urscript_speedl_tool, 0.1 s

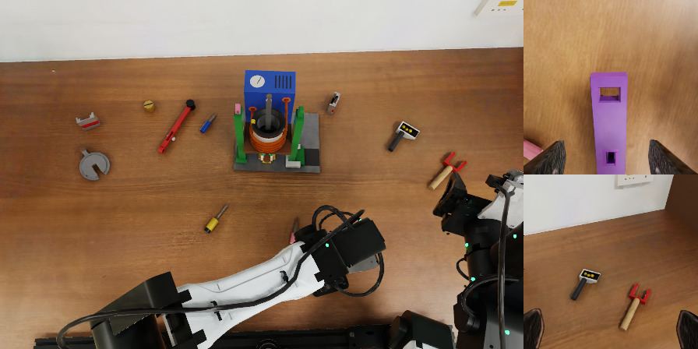R 364 525 190, 30 35 89, 95 0 -32, 79. L 134 712 83, 22 97 7, 26 1 -97, 55. Camera 787, 1 93 37, 100 -1 0

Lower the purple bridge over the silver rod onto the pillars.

speedl(in_tool([0.000, 0.000, 0.000, 0.00, 0.00, 0.00]), a=5) # right
rq_move(55) # right
speedl(in_tool([0.007, 0.000, 0.063, 0.00, 0.03, 0.01]), a=5) # left
rq_move(112) # left
